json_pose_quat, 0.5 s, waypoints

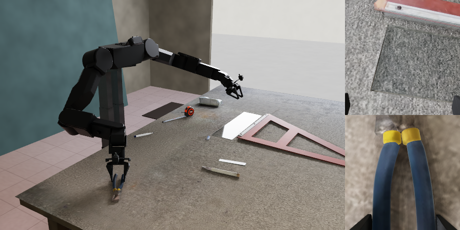R 405 -518 19, 25 -35 -90, -81 -58 0, 49. L 473 598 119, 74 -1 -68, 11 -99 13, 86. Camera 1326 -1475 791, -52 78 -34, 83 56 0
{"right": {"position": [0.405, -0.518, 0.019], "rotation": [0.101, 0.867, -0.446, 0.197], "gripper": 0.049}, "left": {"position": [0.473, 0.598, 0.119], "rotation": [0.039, 0.912, 0.075, 0.401], "gripper": 0.086}}

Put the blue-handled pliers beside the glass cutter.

{"right": {"position": [0.410, -0.525, 0.054], "rotation": [0.107, 0.866, -0.440, 0.211], "gripper": 0.005}, "left": {"position": [0.474, 0.598, 0.119], "gripper": 0.085}}
